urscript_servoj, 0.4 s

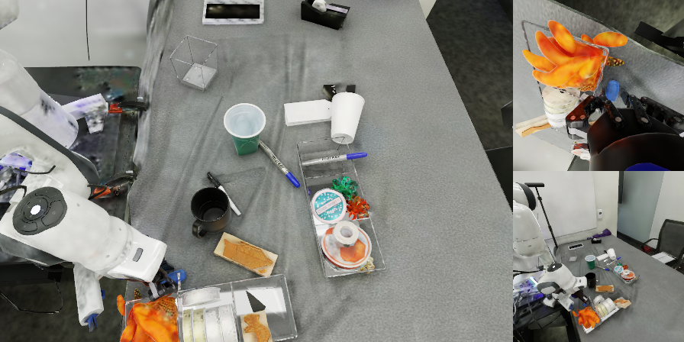R joints -59 33 -5 -148 -44 201 -43, 297 -349 20, 28 -12 -95, -35 91 -22, 40. Camera 464 -479 752, 4 45 -89, 100 -8 1
servoj([-1.0345, 0.5706, -0.0793, -2.5823, -0.7674, 3.5085, -0.7508])
rq_move(140)

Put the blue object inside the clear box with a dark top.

servoj([-1.0158, 0.5747, -0.0920, -2.5786, -0.7399, 3.5027, -0.7542])
rq_move(255)
